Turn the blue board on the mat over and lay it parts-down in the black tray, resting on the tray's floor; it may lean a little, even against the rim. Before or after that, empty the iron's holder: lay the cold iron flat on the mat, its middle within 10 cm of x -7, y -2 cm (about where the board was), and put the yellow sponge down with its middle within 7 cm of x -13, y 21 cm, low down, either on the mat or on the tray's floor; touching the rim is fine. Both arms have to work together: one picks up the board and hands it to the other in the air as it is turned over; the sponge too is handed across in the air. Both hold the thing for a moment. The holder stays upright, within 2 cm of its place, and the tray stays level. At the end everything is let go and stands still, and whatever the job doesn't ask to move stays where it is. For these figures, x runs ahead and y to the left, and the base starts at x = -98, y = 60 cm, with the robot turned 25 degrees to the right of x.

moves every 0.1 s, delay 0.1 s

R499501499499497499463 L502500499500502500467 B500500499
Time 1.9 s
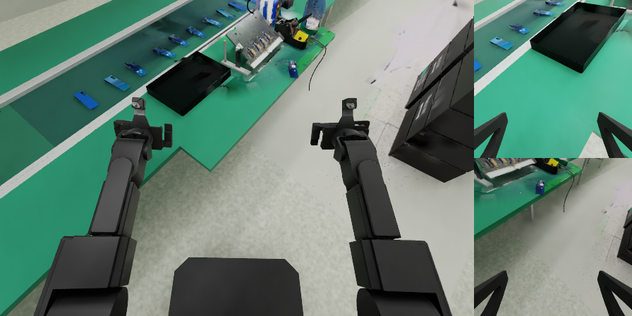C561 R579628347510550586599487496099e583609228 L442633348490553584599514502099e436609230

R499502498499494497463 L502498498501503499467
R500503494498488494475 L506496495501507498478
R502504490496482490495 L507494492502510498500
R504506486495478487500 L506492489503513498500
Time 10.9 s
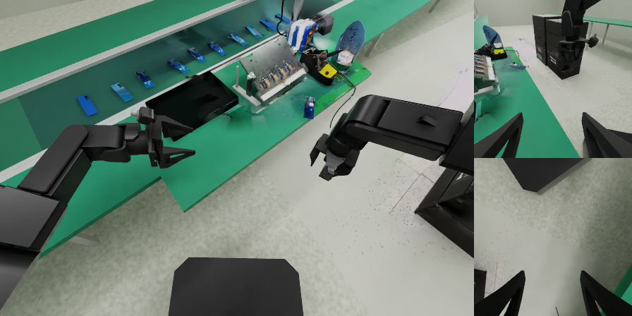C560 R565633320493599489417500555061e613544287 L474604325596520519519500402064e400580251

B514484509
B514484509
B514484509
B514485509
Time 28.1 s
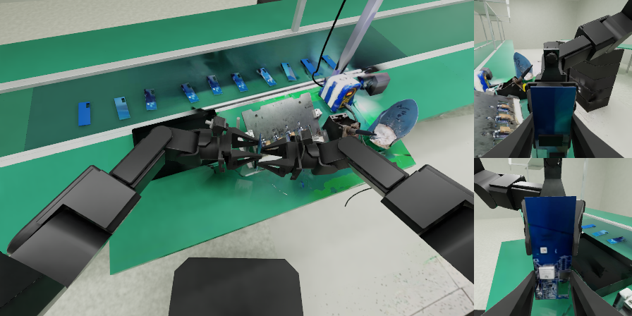C560 R514620317400501501501501600052e603585265 L516611317600500498498500400038e422594264

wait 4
R503501500 L500499499
R504501500 L499499499
R517500502498503497500 L488501501500500502490
R529498504496505496500 L478503503499499504490
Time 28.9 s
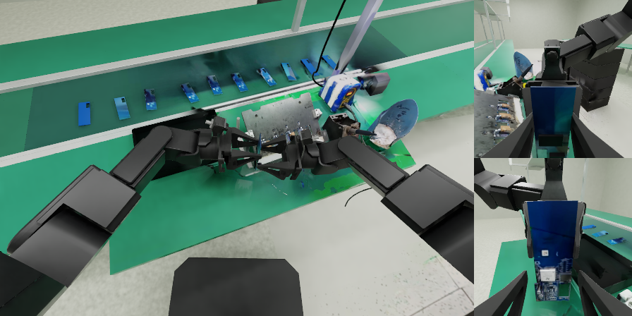C560 R514619318400501502502501600055e605584263 L516611317600501497497500400038e420593264

R544494509493511491500 L465508510499498512490
R553496512489516484500 L457512516499497520490
R552491510489517483500 L457511522500496523490
R548488511489517483500 L460510522500497524490
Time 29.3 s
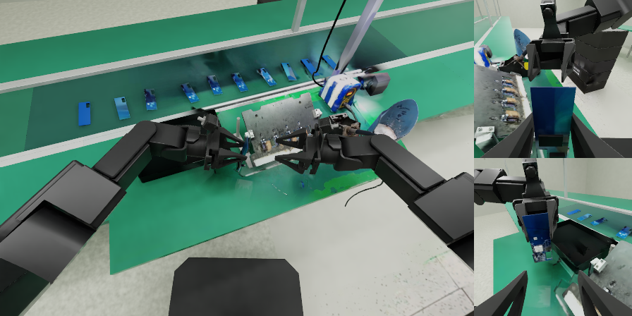C560 R531616323404520520523514596055e614580256 L504617321597526499500496400038e414589266

R545486510488516482500 L463511521499497525490
R544486510488516482500 L463514519499497526490
R544486509489516483500 L463516518498497526490
R544488509488517483500 L463517517498498526490
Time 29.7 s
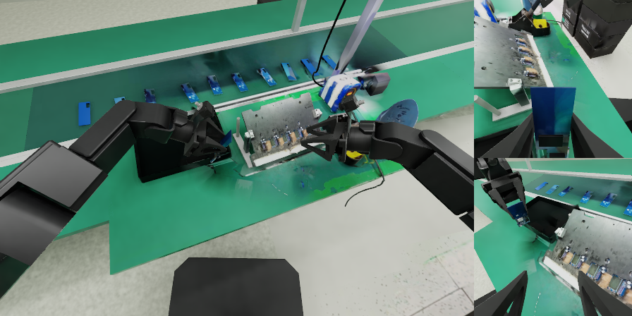C560 R549611330420547537551522583055e625572249 L491622328581559501504496400038e409582271

R546495509488517482500 L462516519498497526490
R547500510489516483500 L462516520497496525490
R549504512488517483500 L461518519497497526490
R551505514488518483500 L461518519497497526490
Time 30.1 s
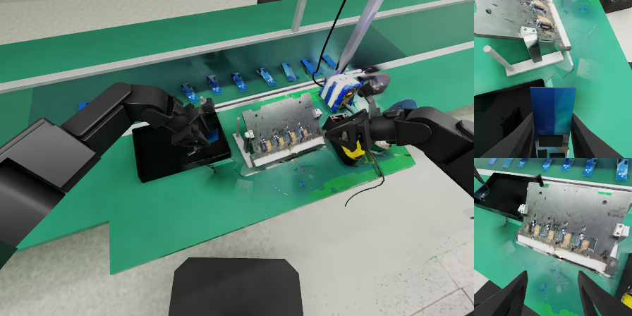C560 R567613333446573542576521562055e630565247 L478629336553585501507497400038e408574278

R552502517489517483500 L462517518497496525490
R553503518489517482500 L464517518497496525490
R555506518489518482500 L468517516497497525490
R552509516488518483500 L472517516498497524490
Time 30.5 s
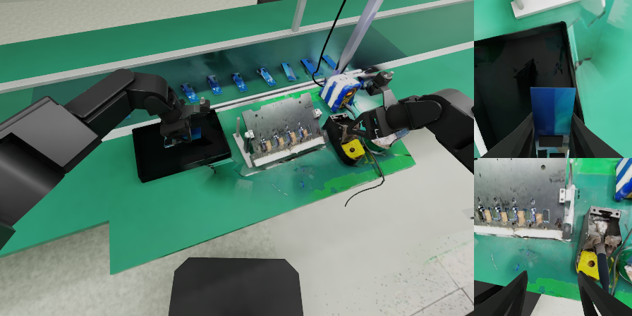C560 R587614339476589538592509538055e631562250 L463635343518598501513498401038e410569285

R537509511491513488500 L479512512498498517490
R523507509495508493500 L484510507498498511490
R507507504497503497500 L490506504499498505490
R500506501 L496503500
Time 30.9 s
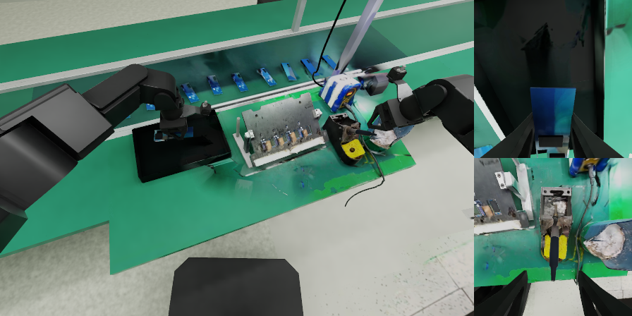C560 R599615342492594532597500525055e631560253 L457638347500600500514500401038e414567290

R498504501 L499502499
R499503501
R499503501
R499503501
R498502501 L499501499
R499502501
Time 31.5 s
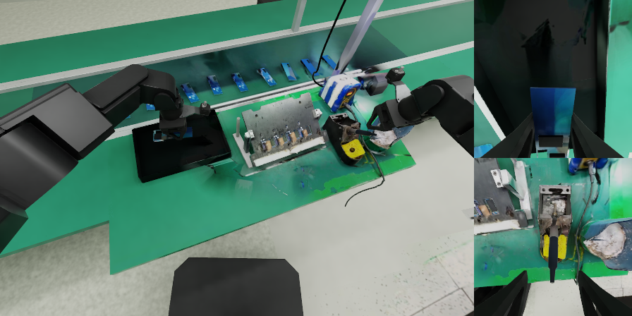C560 R599616342492595531597500525055e630561254 L457638347500600500515500401038e414567290

R500501500
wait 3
R500510502500502500500 L499507500
R499519505499503500500 L500513501
R496536508498504500500 L499526501
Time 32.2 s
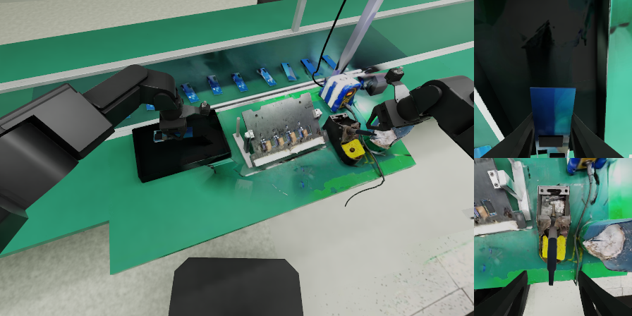C560 R599619343493595531597499523055e628563255 L456640348501600500516500401038e416567291

R495545510498504500500 L502536500
R497539507497503501500 L501535498
R501528504497502500500 L499529498498500502490
R505511502 L497521499
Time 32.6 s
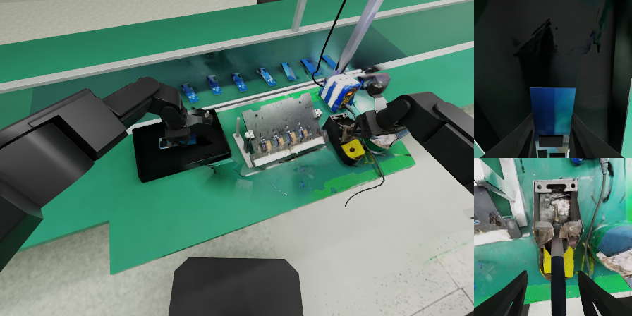C560 R598633346494595529598500520055e623568259 L458652348502600500515500401038e421568292

R503501500 L497516498
R500497498 L498509501
R500497498 L499506501
R501497498 L499503502
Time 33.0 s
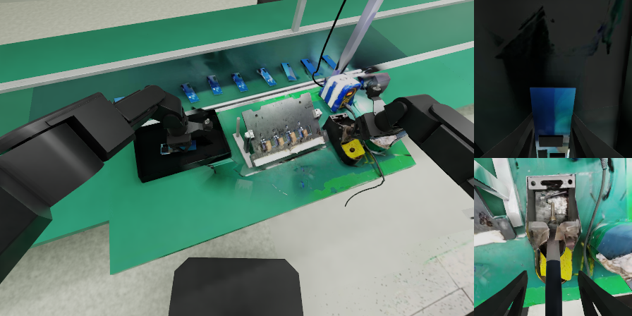C560 R598633347494595529598500520055e623568260 L457657347501600499516499401038e424569294

R502498498 L499501501
R502499498
R502499498
R503499498
R501499499
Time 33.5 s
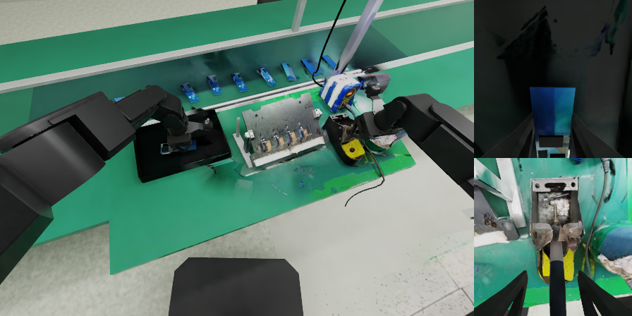C560 R597633347494595530598500520055e623568260 L457657347501600499516499401037e424569294

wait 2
R502501499
R502501499
R502501499
R502501499
R502501499
R503500499500500500460 L500501500500500500540
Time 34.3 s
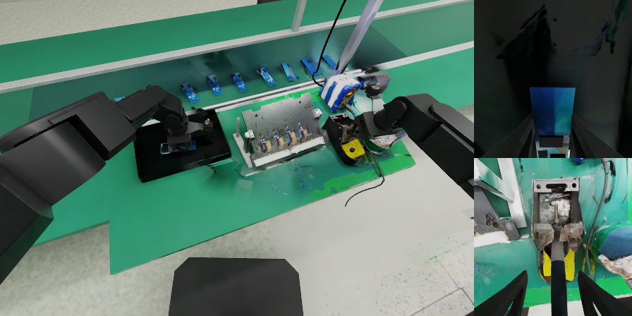C560 R597633347494595530598500520055e623568259 L457657347500600499515499401037e424569294

R504499499500500500460 L500501500500500500540
R506497499500501500460 L500501500500500500540
R505497498500500500478 L501500500500500500520
R503498499501500500487 L501500500500500500505
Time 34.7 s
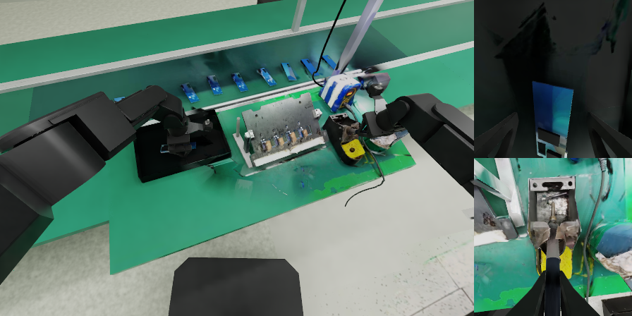C560 R598632346494595530598500519014e623568259 L457657347500600499515499401079e424569294

R502499499501500500487
R501500499500500500487
hold
hold
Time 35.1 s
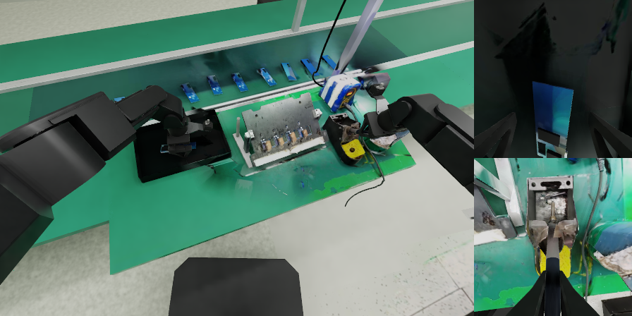C560 R599632346494595530598500519014e624567258 L457657347500600499515499401079e424569294

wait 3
R501497498 L500491500
R500494496 L500482500
R501485487 L504462501501500495500
R503478481 L500449500502500494500
R505469472 L506455495504501486500
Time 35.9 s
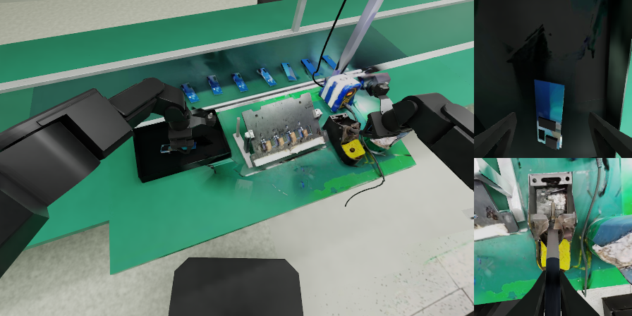C560 R600627341494595530598501519014e627565253 L459645347502600498515498401079e419569291

R505464468 L519467487504502478500
R505460463501497499490 L526480479503503473500
R505457462502497499490 L527484477503503471500
R497467469505492502490 L525484478503502471500
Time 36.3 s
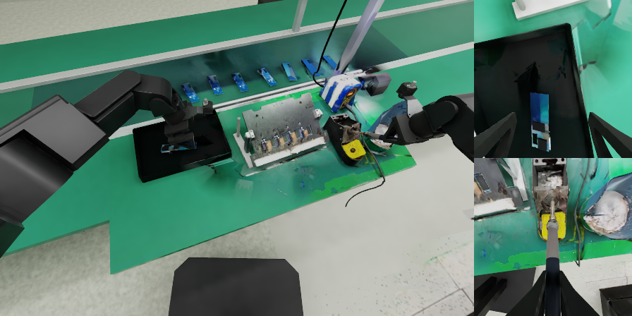C560 R604613327494596529598500519014e635558242 L471635341538592501511497401079e410572283

R490479476506487505490 L525483478503502471500
R483501484507482508490 L524484478503502472500
R479513491509478510490 L524485479503501472500
R480522492507477510490 L524485479503501472500
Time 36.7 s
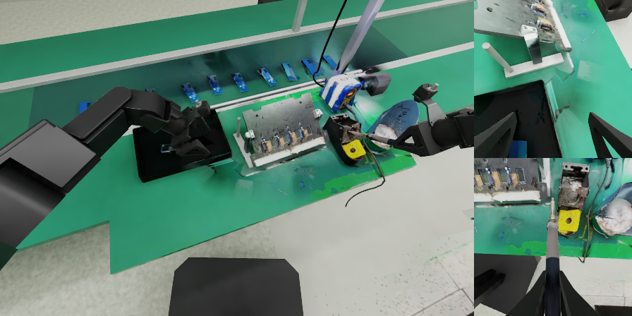C560 R596610320475590536589507545014e640551233 L484628332574567502506496400079e407578274

R485525495507479510490 L524485479503502472500
R486527496507479510490 L527484478502502471500
R483530494506479510490 L532483478502502470500
R476535498507479511490 L532484478502503471500
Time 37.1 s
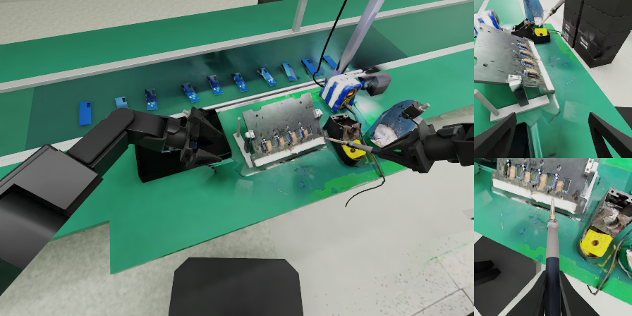C560 R590617316451581533567510574014e639554234 L495622324595531501502498400079e409585267

R470536503508478513490 L529485479502503473500
R466541509508478513490 L520490486502501481500
R464548511507479512490 L513496489500501489500
R459550512506479513490 L505501493500501496500
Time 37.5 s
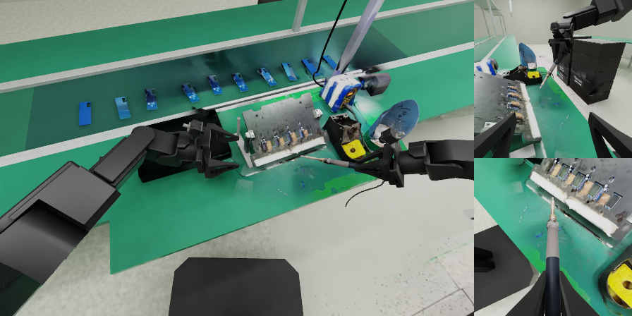C560 R579633315430568521534506594014e631565244 L504616318600501499499500400079e414590264

R457549511506479514490 L502503496
R464542511505483511490 L500503497
R472540507503486506490 L500503497
R484533503501493502490 L500503497
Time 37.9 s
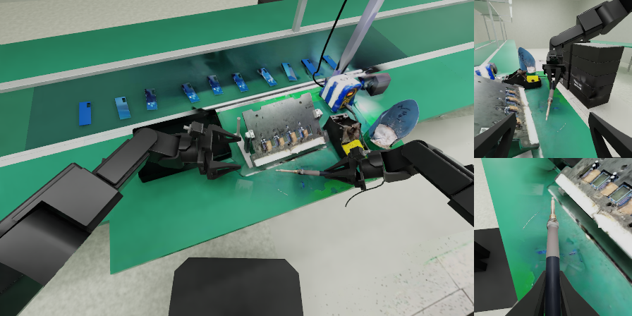C560 R567649318417555507508499600014e619573259 L504616318600500499499500400079e414590264

R490528503 L500503497
R493518502 L500503497
R493512503 L500503498
R491505504 L500502499
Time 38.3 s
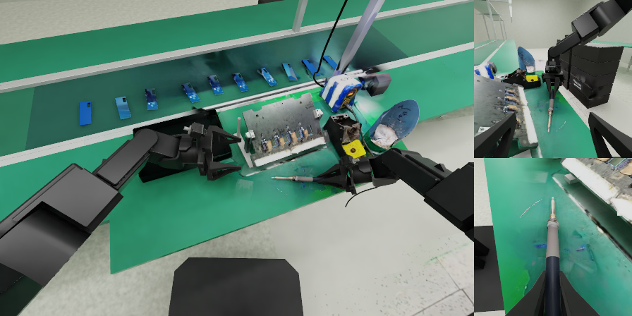C560 R567656317416554506508501600014e614575264 L504617317600500498498500400079e414590264

R490504504
R490503504
R490503504
R490503504
R490503504
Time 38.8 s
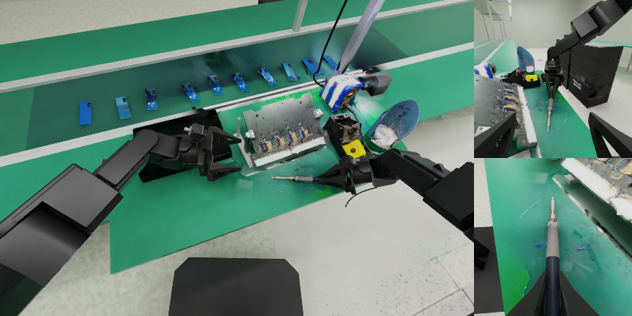C560 R567657317416554506508501600014e613575265 L504617317600500498498500400079e414590264

R490503503
R493501501
R497500500
hold
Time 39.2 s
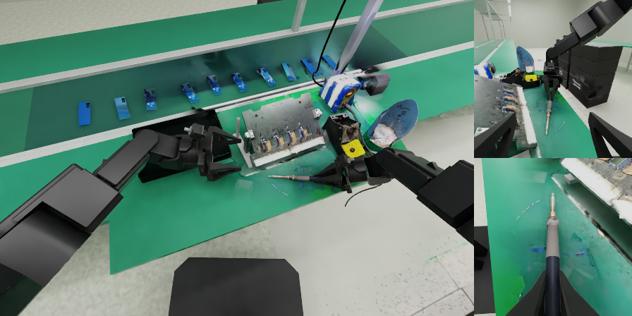C560 R564657318416554505507500600014e612576266 L504617317600500498498500400079e414590264

hold
hold
R500500500500500500540
R500500500500500500540
R500500500500500501540
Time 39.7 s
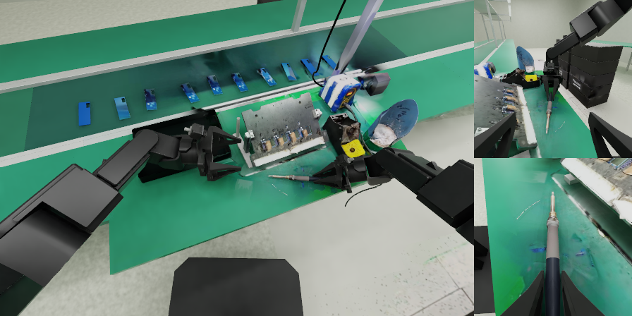C560 R565657318416555505506500600039e612576266 L504617317600500498498500400079e414590264

R500500500500500501528
R501501500500500500515
R500500501500500500507
hold
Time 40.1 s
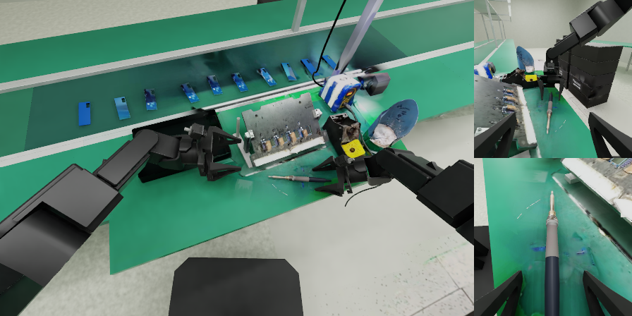C560 R565658318416555505506500600067e612576266 L504617317600500498498500400079e414590264

hold
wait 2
R500498499
R500496500
R503482502499502500500
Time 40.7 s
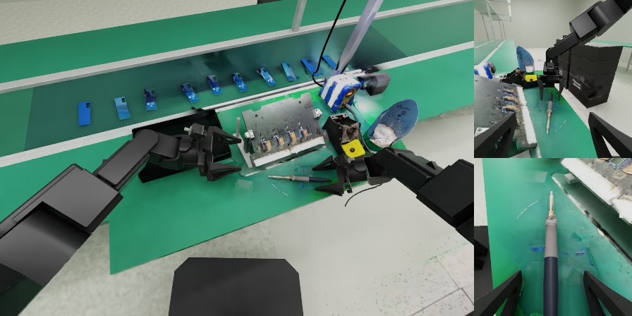C560 R565657318417555505506500600067e613575266 L504617317600500498498500400079e414590264

R506469503498504499500
R517464509497512497500
R533472510493520493500
R538481510491524491500
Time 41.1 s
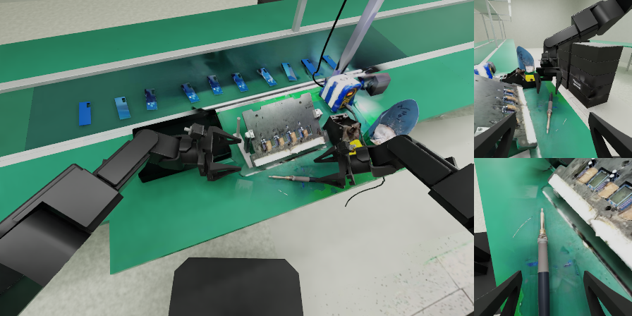C560 R567647323421560512521508597067e616576260 L504617317600500498498500400079e414590264

R538484512490526491500
R537484514491527492500
R537487513490526491500
R534487510489525491500
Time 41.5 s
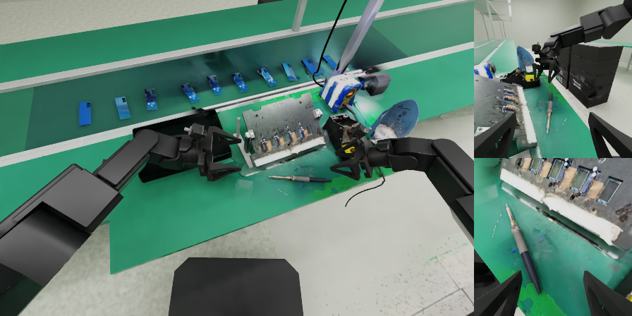C560 R579642328438573528557519580067e619580248 L504617317600500498498500400079e414590264

R536485511490524490500
R537482511491524489500
R536481512491525490500
R532481512491524491500
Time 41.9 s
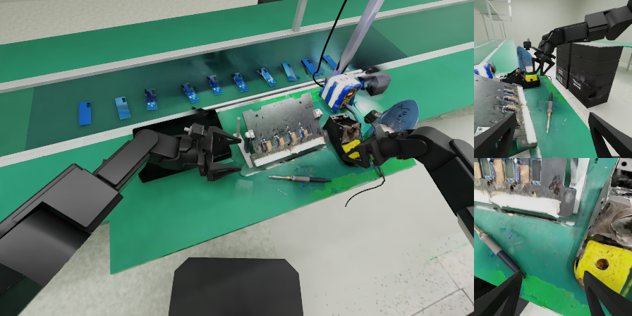C560 R592638334461586532585520549067e619581244 L504617317600500498498500400079e414590264

R531484513491523491500
R522494516493516493500
R514502520495511495500
R504510516496506499500
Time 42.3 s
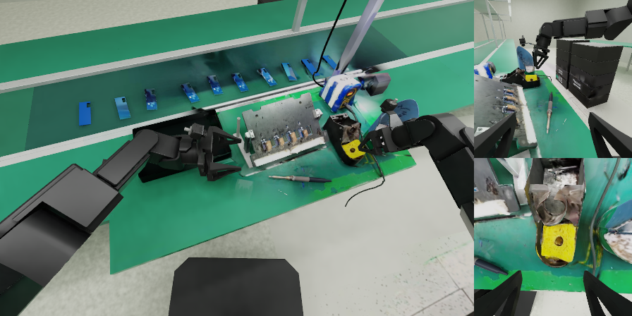C560 R604635339480593530596513523067e618581246 L504617317600500498498500400079e414590264

R500516507496502500500
R502513500497501500500
R502505500e503496503
Re504496501
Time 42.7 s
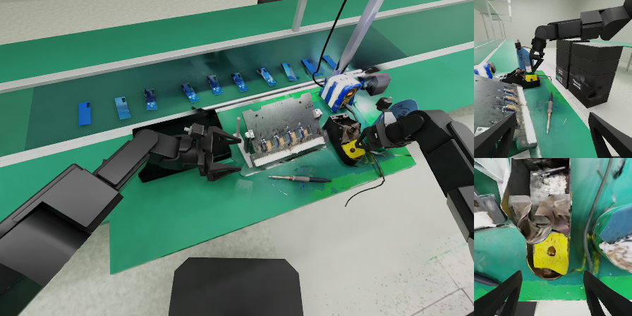C560 R603640341480594526597514521067e616581251 L504617317600500498498500400079e414590264

R504498500
R506498500
R506498499
R504498499
R504498499
R504499499
R504499499
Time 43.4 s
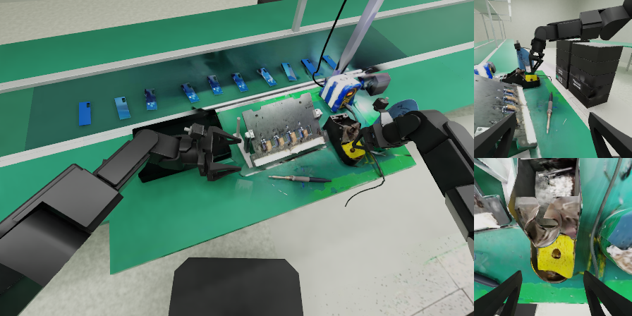C560 R602640341480594526597515522067e616581251 L504617317600500498498500400079e414590264

R503500499
hold
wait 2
R500509502499500499500
R501518504
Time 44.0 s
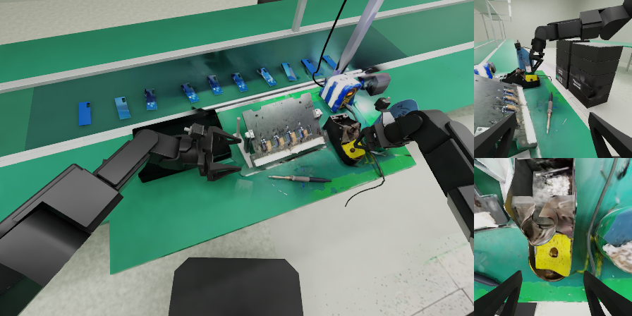C560 R603640341480594527597515521067e616580252 L504617317600500498498500400079e414590264

R500530506497500499500
R497536506496500499500
R488531505496500501500
R480524502497499502500
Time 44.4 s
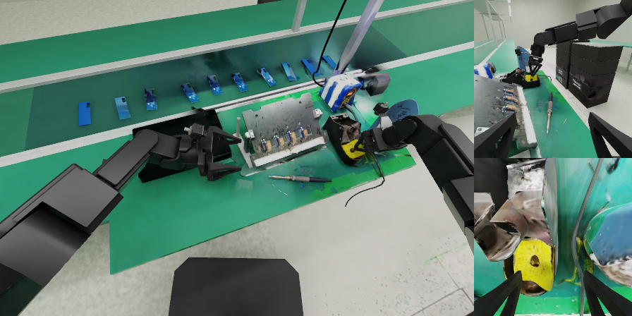C560 R606650343483595524597513519067e615579256 L504617317600500498498500400079e414590264

R483518503
R486516504
R488511503500499498500
R490508501500499495500
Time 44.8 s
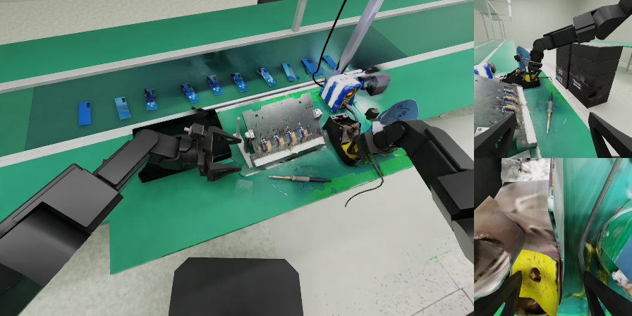C560 R605654344484596524597512519068e613580259 L504617317600500498498500400079e414590264

R490505499501498492500
R491504497502498490500
R488506495501497494500
R488507495500497499500
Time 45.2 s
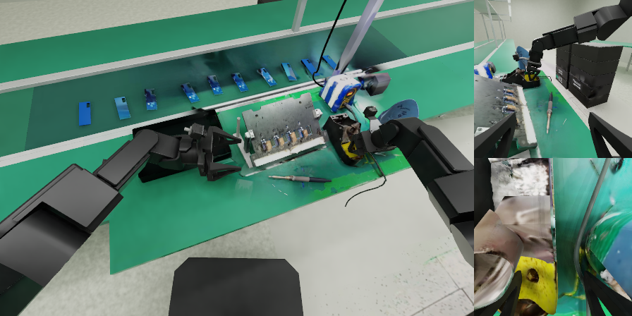C560 R606653345495596527598499519068e612581258 L504617317600500498498500400079e414590264

R491507496
R492507496
R492508496
R492507496
R492507496
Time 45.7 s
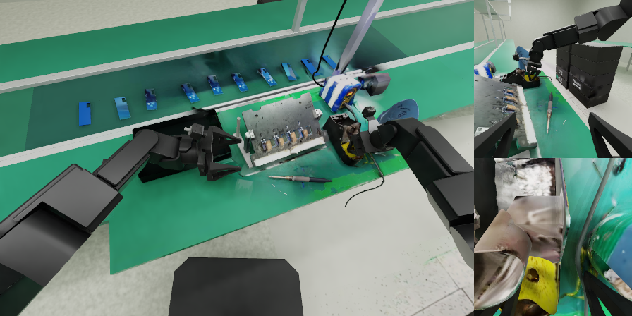C560 R606653345495596528598499519068e612581258 L504617317600500498498500400079e414590264

R492506497
R493506498
R493505498
R495505498
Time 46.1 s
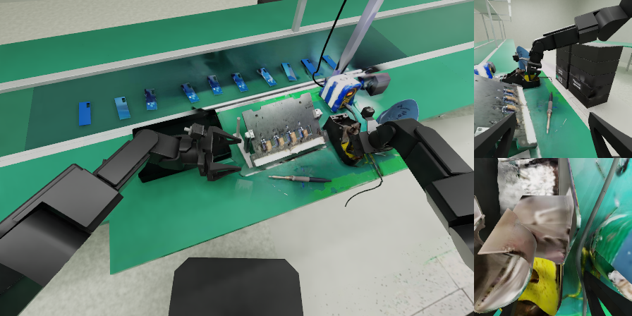C560 R605653345495596528598499520068e612582257 L504617317600500498498500400079e414590264

R496504498
R497504498
R497504497
R498504497
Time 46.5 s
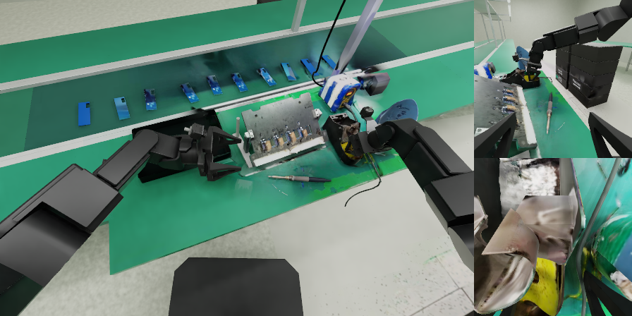C560 R604653345495596528598499520068e612582258 L504617317600500498498500400079e414590264

R498504497
R498504497
R498504497
R498504497
R498504497
R498504498
R498503498
R499498497
R499493498
R500484498499500502500
R503476500499501505500
